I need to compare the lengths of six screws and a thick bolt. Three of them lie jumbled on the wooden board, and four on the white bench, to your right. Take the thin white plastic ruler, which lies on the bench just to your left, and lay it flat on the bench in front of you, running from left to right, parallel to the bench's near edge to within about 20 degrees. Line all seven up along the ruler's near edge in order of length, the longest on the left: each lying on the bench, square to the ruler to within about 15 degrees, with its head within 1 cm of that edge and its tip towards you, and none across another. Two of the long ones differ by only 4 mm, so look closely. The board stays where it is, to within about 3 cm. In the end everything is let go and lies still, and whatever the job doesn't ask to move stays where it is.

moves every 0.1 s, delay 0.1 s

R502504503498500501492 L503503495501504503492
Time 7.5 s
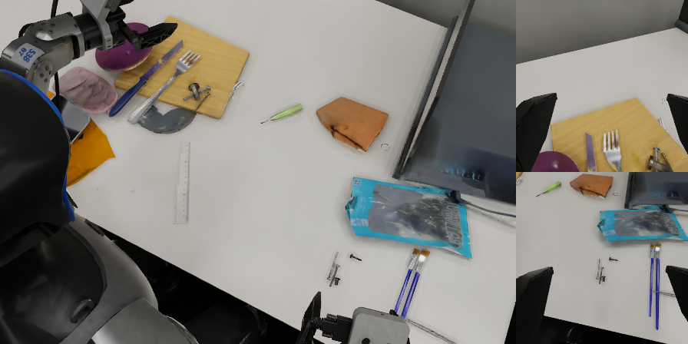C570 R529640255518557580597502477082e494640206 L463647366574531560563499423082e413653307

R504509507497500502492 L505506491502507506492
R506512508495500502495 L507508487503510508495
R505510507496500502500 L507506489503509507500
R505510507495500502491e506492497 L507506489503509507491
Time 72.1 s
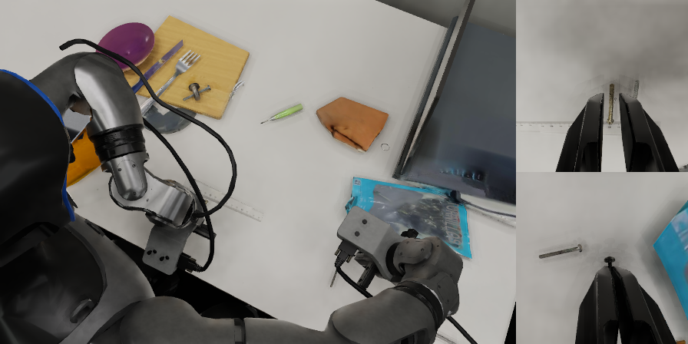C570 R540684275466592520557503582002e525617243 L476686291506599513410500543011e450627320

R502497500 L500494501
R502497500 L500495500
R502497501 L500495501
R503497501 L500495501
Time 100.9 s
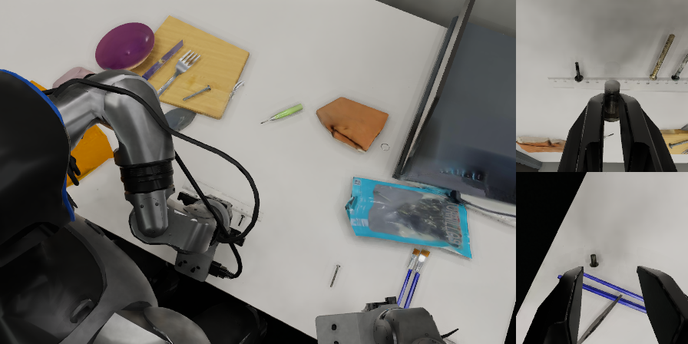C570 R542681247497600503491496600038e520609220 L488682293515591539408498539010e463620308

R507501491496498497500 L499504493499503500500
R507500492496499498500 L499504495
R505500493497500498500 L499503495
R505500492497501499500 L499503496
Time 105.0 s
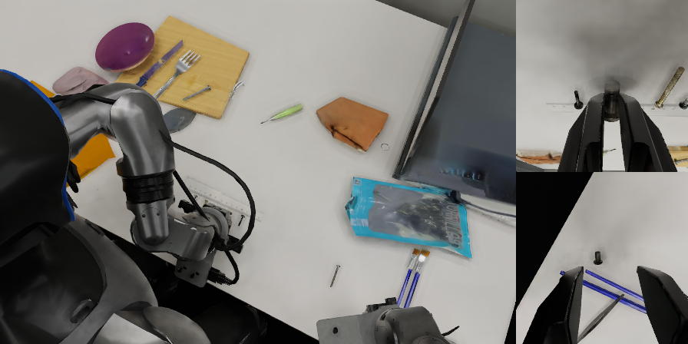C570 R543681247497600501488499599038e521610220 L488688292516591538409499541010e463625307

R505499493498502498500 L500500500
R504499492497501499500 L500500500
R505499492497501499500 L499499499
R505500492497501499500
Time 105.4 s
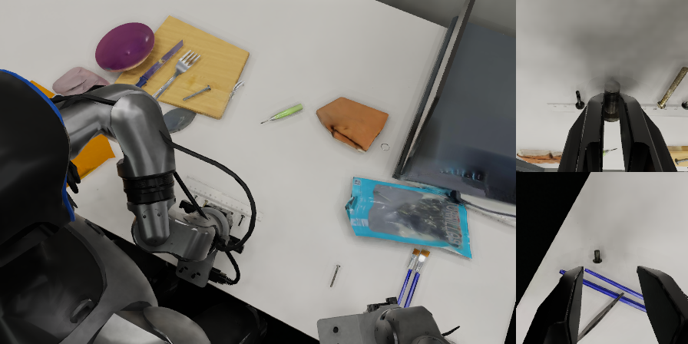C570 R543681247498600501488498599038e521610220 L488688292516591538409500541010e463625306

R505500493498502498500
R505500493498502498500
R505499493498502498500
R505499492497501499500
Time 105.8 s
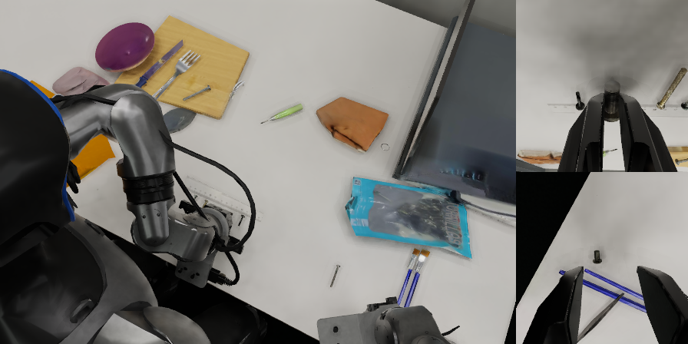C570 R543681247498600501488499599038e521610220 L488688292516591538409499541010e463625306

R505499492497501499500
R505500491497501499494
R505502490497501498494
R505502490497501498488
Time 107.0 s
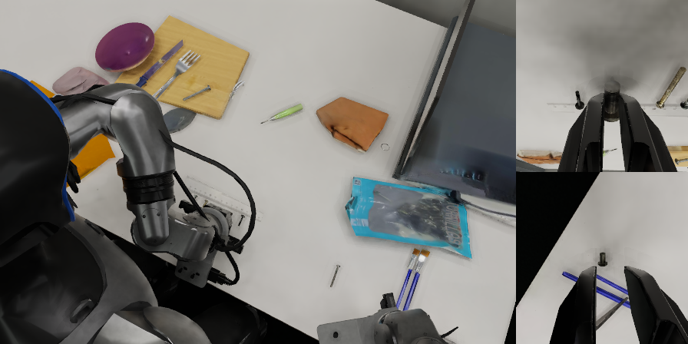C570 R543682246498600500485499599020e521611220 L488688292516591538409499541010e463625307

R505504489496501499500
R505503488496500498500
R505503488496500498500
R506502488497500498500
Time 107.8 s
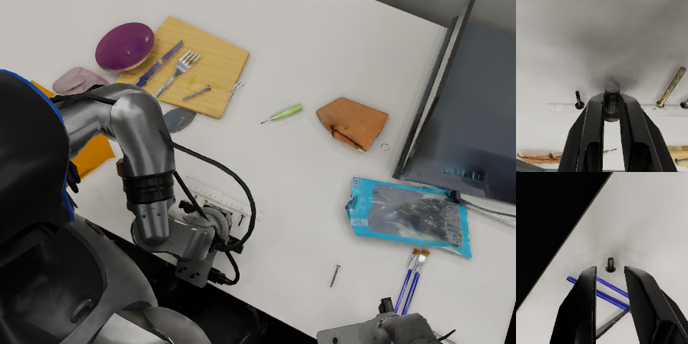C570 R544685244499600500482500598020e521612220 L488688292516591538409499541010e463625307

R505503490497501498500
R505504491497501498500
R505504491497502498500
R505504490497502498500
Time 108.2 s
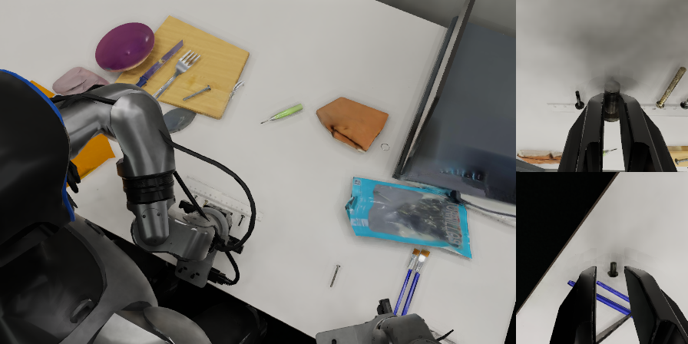C570 R543686244499600499481501598020e521613221 L488688292516591538409499541010e463625307

R506503490497502498500
R505504490497501499500
R505504490497501499500
R504503490497501499500
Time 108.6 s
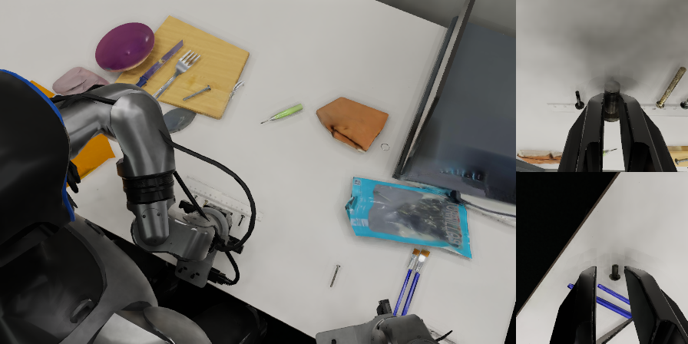C570 R544687243499600499482501598020e521614221 L488688292516591538409499541010e463625307

R505503491497502498500
R505503491498502498500
R505503491498501499500
R505503490497501499500
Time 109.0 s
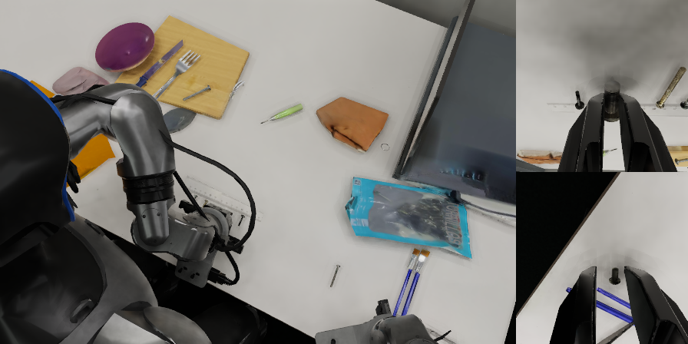C570 R544688244499600499482501598020e521615221 L488688292516591538409499541010e463625307

R504504490496501499500
R505503491497501498500
R505503491497501498500
R500500500500500500500
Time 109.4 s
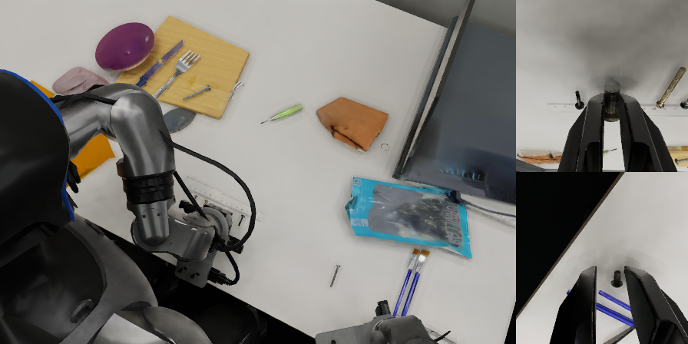C570 R544689243499600498481501598020e521615221 L488688292516591538409499541010e463625307

hold
R500499499
R501499497
R502499497
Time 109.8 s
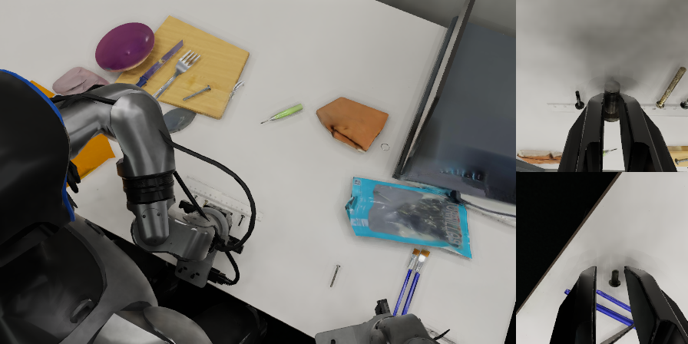C570 R544689244499600499480501598020e521615221 L488688292516591538409499541010e463625307

R502500496
R503500496
R503499496
R504500496
R505500496
R505501496
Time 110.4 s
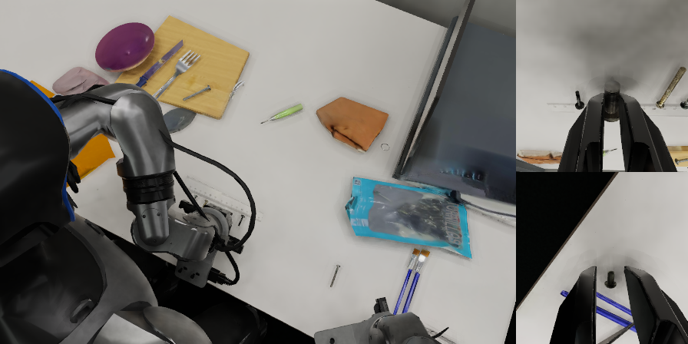C570 R543689244498600499480500598020e521615221 L488688292516591538409499541010e463625307

R505501494
R505501493498501499494 L500500501500500500514
R504501493498501499494 L500500500500500500507
R504501493498501499490
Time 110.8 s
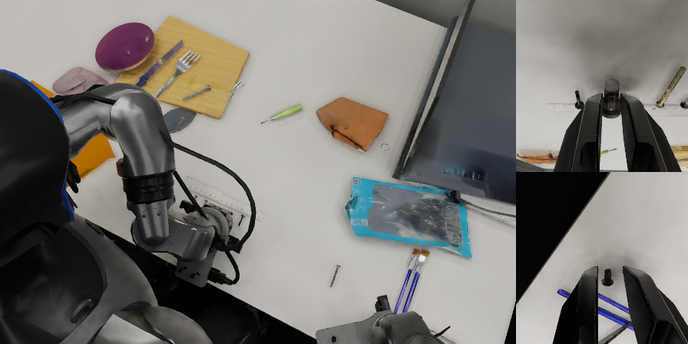C570 R544689245498600500480500598016e521616222 L488688292516591538409499541015e463625307

R503501493498501499492
R503501493498501499494
R503501493498501499495
R503501493
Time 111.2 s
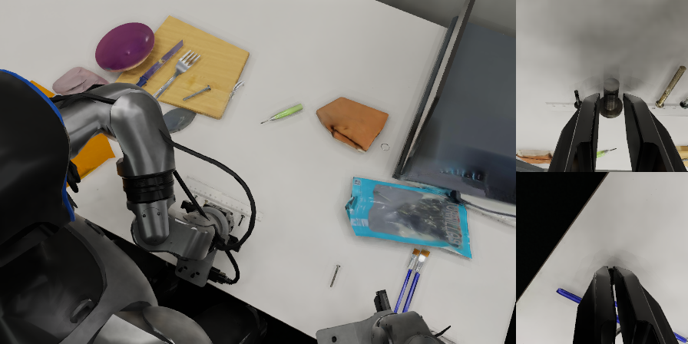C570 R544689245498600500480499598003e521616222 L488688292516591538409499541017e463625307

R503501493
R503501493
R503501493
R503496493498501499504 L500496500
R503490493 L500491500
R503481493 L500483500
R502475495 L499478500
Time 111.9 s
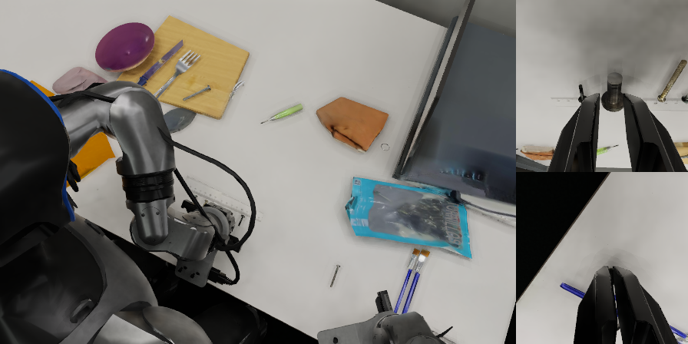C570 R544688245499600500480500598003e521615222 L488686292517591538409500542017e463624307

R501482497 L498484500
R500492497 L498493498
R500498497 L498499500
R502498497
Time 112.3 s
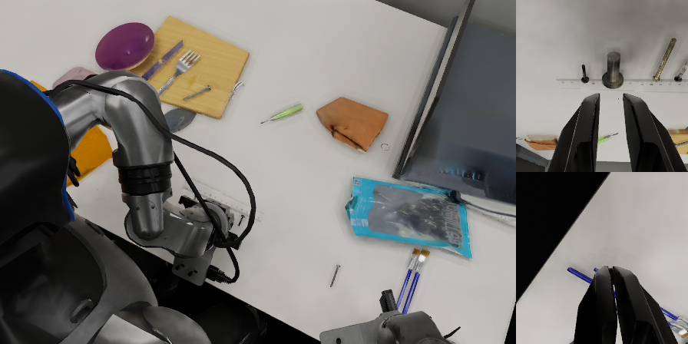C570 R544682244499600499480500598003e521611221 L488681292517591538409500542017e464620308

R502498496
R503498496
R503498496
R503498496
R503498496
R502498496
R502498496
R503498496
R503498496
R503498496
R503498496
R504498496
R504498496
R503498496
R503498496
R503498496
R503498496
R503498496
R503498496
R504498496
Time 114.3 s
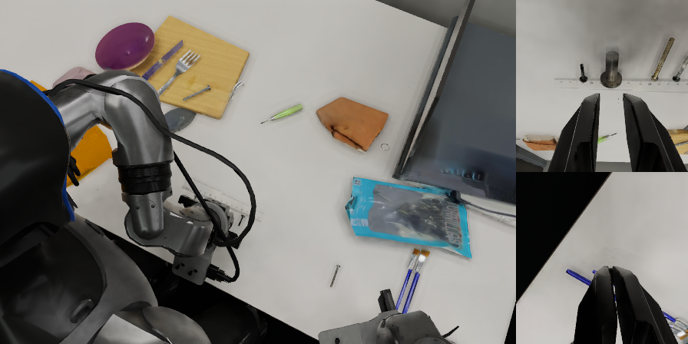C570 R544682244498600499479500598003e521611221 L488681292517591538409500541017e464620308

R503499497
R502499497
R502499497
R502499498
R500497501499500499500 L500499506500501500500
R498495503499498500500 L501498511500503501500
R496494506499496500500 L501497515500504501500
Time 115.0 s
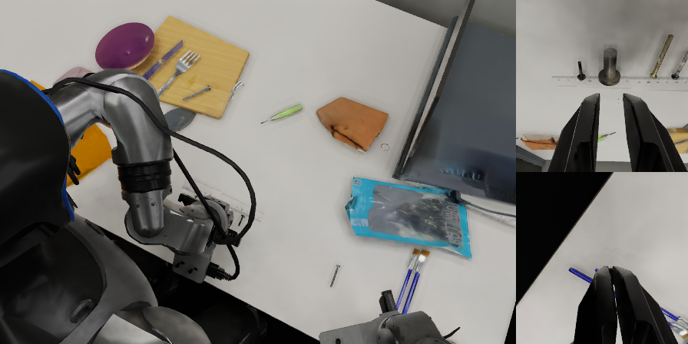C570 R544682244499600499480501598003e521611221 L488681293516591538409499541017e463620308

R496493507499495500500 L501497513499506501500
R496493508499495500500 L501497513499506501500
R497493507499495499500 L501498513499506502500
R496493507500495500500 L501498513499505502500
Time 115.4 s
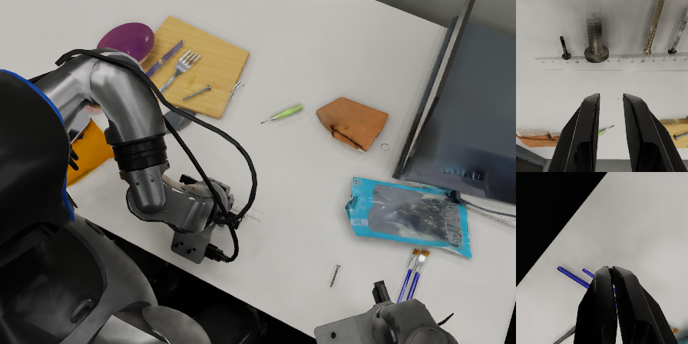C570 R542680247498600497473502596003e521610221 L488679300517591537411498545017e459616314

R497495506500496500500 L501498511499504501500
R496496507500496500500 L501499511499504501500
R494497508500496500500 L501500513499505501500
R492498511500495501500 L500500515499505501500
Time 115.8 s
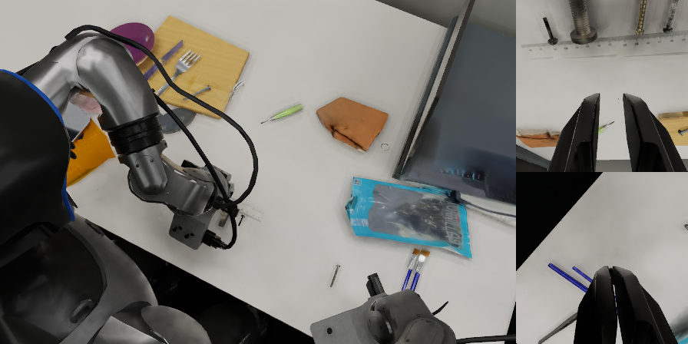C570 R540679249498600497468502595003e521610222 L488679304517592535413497549017e456614317

R492499512500494500500 L499501516500505501500
R491499512500494501500 L499501516500506502500
R492499511500494500500 L499501517500506502500
R492499512500494501500 L499501517499505502500
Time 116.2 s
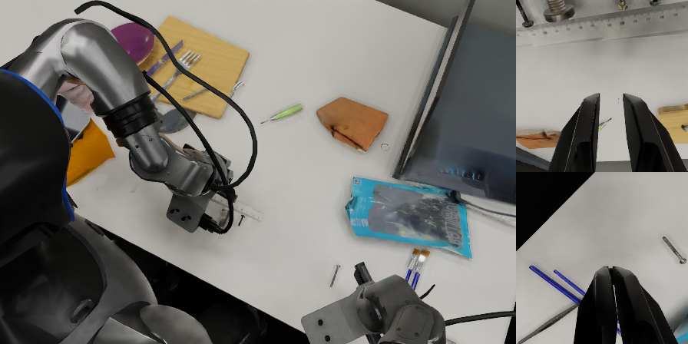C570 R537679253498600497461502592003e522611222 L488678309518593534416497554017e452612320

R494499508500496501500 L499502512499504501500
R493499508500496501500 L498501512499504501506
R491499509500495500500 L498501514500505501506
R489500512500494501500 L498500518500505501500
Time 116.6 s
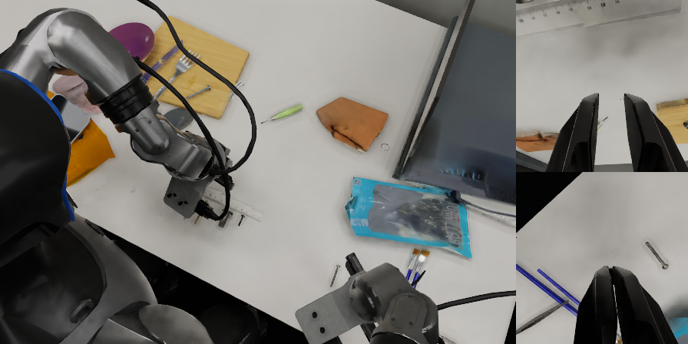C570 R535679256497600496456502590003e522612224 L487679314518593531418496557020e449610323

R489500512500493501500 L498501517499506501500
R489500512500493501500 L497500518499506501500
R489499511500493501500 L497500518499506502500
R491500509500494501500 L498500515500505502500
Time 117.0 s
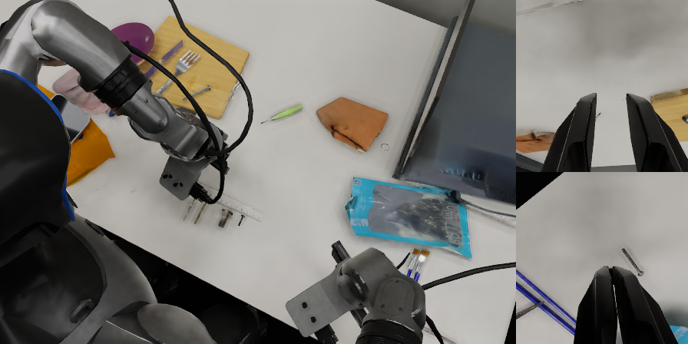C570 R532679260497600497449501586003e523613225 L486679319518594529421497562022e445608324

R490500510500495500500 L497501515499505501500
R489500511500494500500 L496501515499505501500
R488499512500493500500 L495500518499506501500
R488499512500493501500 L496500517499506502500
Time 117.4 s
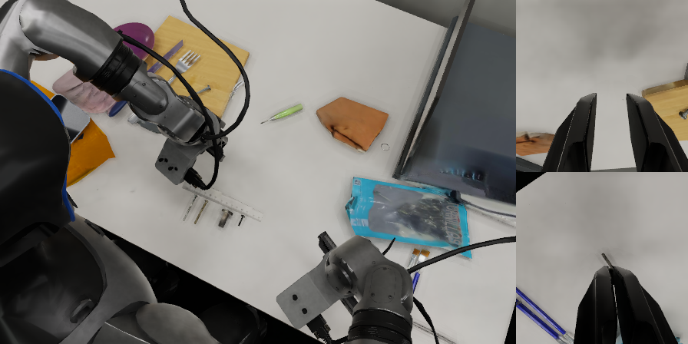C570 R528679264497600496442501582003e523615227 L485679324519595526425497567022e442606325

R487499512500493501500 L495500518499506502500
R487500512500493501500 L495500518499506502500
R491499509500495500500 L496500514499504501500
R491500509500495500500 L496500513499504501505
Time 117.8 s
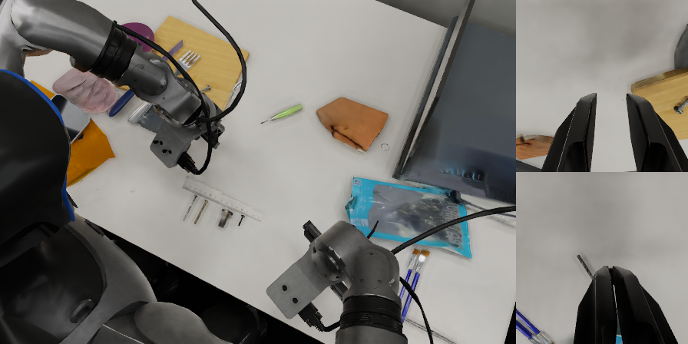C570 R524679268496600496436500577003e524617230 L484679329519596522430497571022e441605326

R489499510501494500500 L496499513499504501505
R486499512501493501500 L494499516499505502500
R488499512501493500500 L494499517499505502500
R487499513500492500500 L494499517499505502500
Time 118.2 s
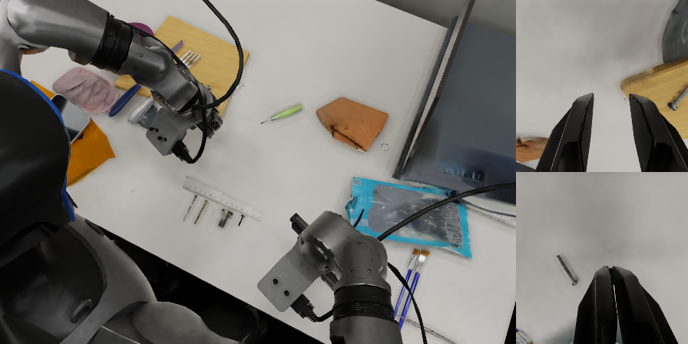C570 R521679271496600496431500572003e524619232 L482679332519596519434498575026e440605326

R487500512500492500500 L494499517499504502500
R490500509500494500500 L495499514500503501500
R490500508500495500500 L495499514500503501500
R489501509500494499500 L495499514499504502500
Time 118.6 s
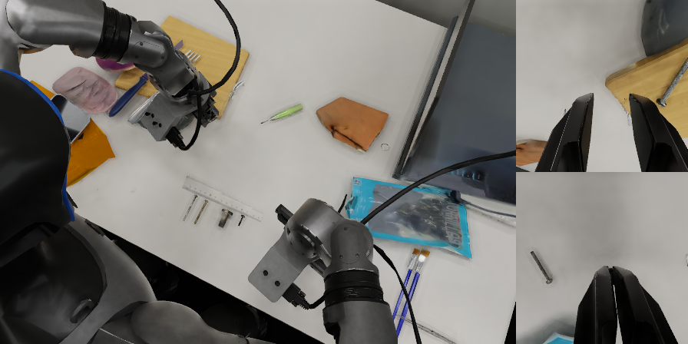C570 R516679275496600496425500566003e524621236 L481679337519597516439499579026e439605326

R486501511501493500500 L493499515499504502500
R487502511501493499500 L493499515499504503500
R488502512501493498500 L493499515499504503500
R489502512501493498500 L493500515499504503500
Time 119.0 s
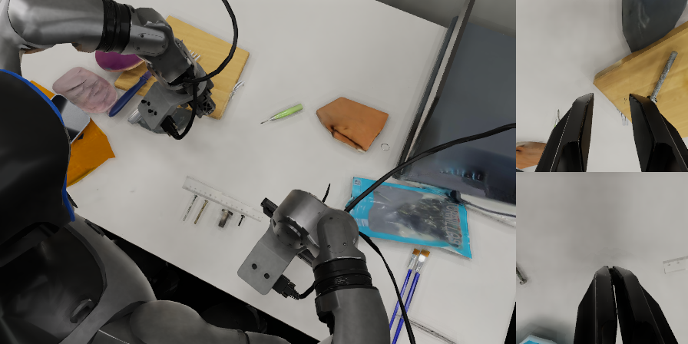C570 R512680278495600496421499561003e524623239 L479679339518598513442500582026e440605326

R490501510500493499500 L492500514499503502500
R491502508500494498500 L492501512499502502500
R492503508500495498500e500497512 L493501511500502503500
R493504507500496498500e500496511 L494502510500502503500
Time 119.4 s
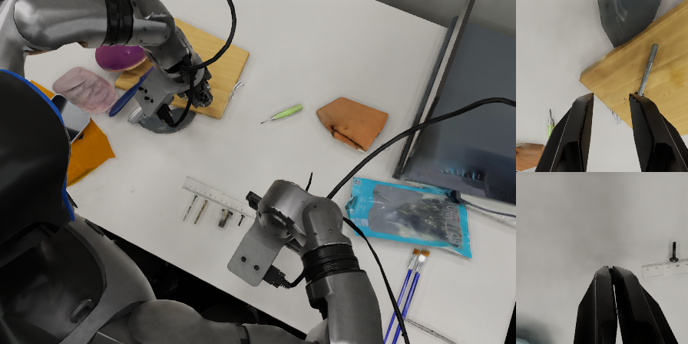C570 R508681282496600496416499555003e523626243 L478679343517598510446501584026e441605326

R493503506500496499500 L494502510500501503500
R493504504500496499500 L494501510500501502500
R494503506501496499500 L494501509e499505501
R495502506501497499500 L494501508501501502500e498505501
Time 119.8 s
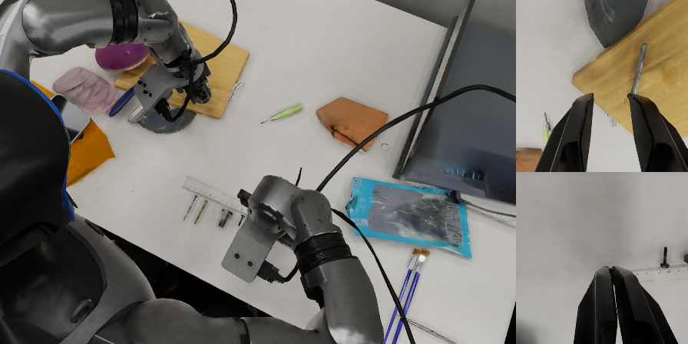C570 R505682283498600496414500551003e523625246 L477679345516598508449501586026e442606325

R496502506501497499500 L496500507
R497501506 L498498508501501501500
R497501506501498498500e500495508 L497499507
R498501505e501494508 L496500506500500502500
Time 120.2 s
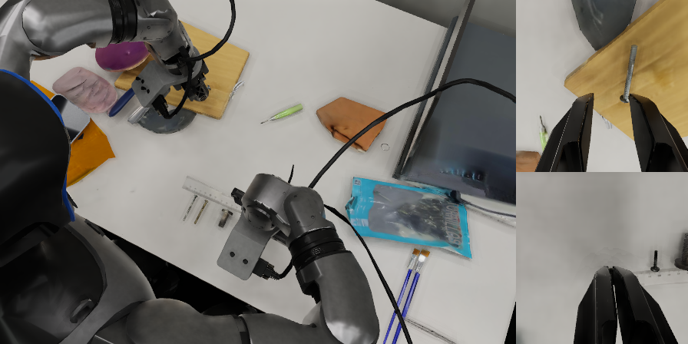C570 R503683285498600496412500548003e522626248 L476680346515599508451501587026e442608326

R498501504500498498500 L495501506
R497502502 L495501507
R496500504501497499500 L495500507501500502500
R497500504 L496500507
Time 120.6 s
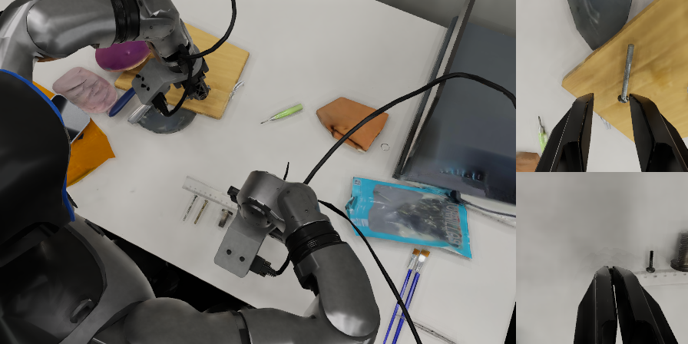C570 R502684285499600496412501547003e522625250 L476680347514599507451501587026e443608326

R498500505 L495500506
R497500505501497499500 L495500507501500501500
R497501505501497499500 L495500506
R499501505 L495501507501500502500
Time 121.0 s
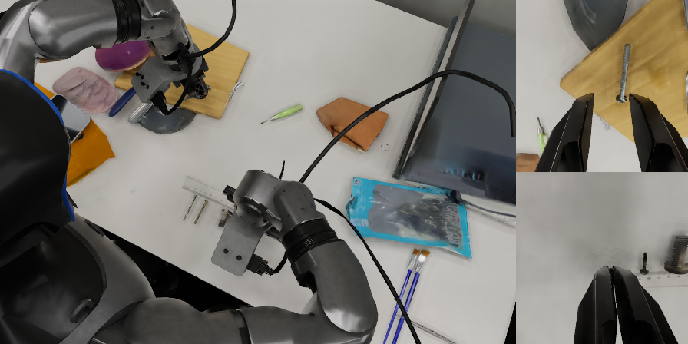C570 R501684286498600496411500546003e522626251 L476680347514599506452501588026e443609325

R499500505 L495501507
R498500505501498499500 L495500508
R498500504e500495506 L495499507501500502500
R500499504e501494505 L496500505
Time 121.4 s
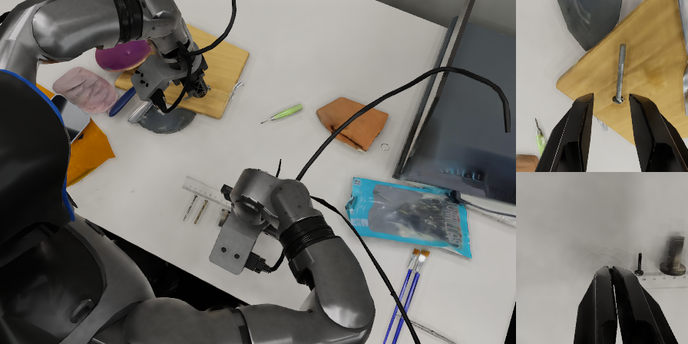C570 R500685287499600496410500544003e522626252 L476680348513599506453501588026e444609325

R501499502 L496500505
L496500505
R500499502 L496500505
R500499502 L496500505
